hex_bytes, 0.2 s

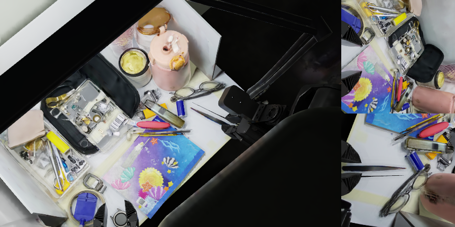R 147 975 210, -37 91 19, 45 0 89, 16. L -121 912 5, -12 62 78, 99 0 15, 41. Camera 1007, 0 97 24, 100 0 0

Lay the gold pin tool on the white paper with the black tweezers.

82A8067AF800800800D648008008008008008008E1
